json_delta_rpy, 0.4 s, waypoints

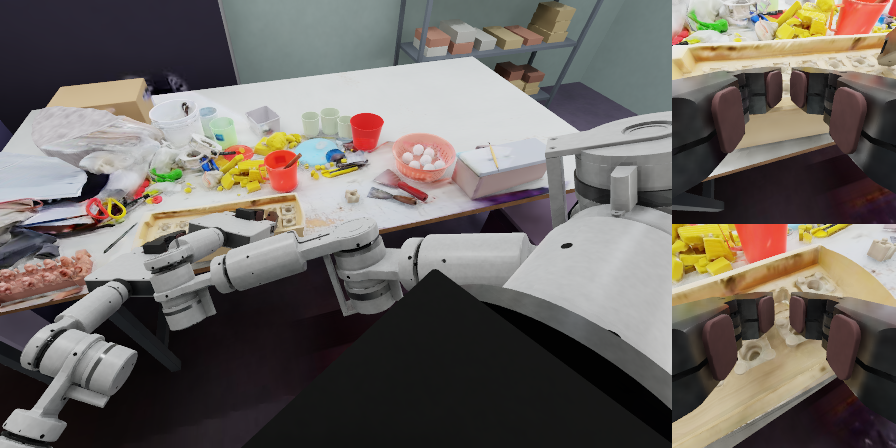R 690 -334 79, 46 -66 -59, -85 -53 -7, 26. L 750 -120 103, 63 -61 -47, -70 -72 1, 22. Base. Head -42 48. Camera 45 -42 785, 50 -45 -74, -67 -74 -1

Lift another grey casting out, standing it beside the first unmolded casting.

{"right": {"position": {"x": 1.8, "y": -1.0, "z": -0.4}, "rotation": {"roll": 0.0, "pitch": -0.1, "yaw": -0.1}, "grip": 0.25}, "left": {"position": {"x": 0.0, "y": 0.0, "z": 0.1}}, "head": {"pan": 0.1, "tilt": 0.0}}
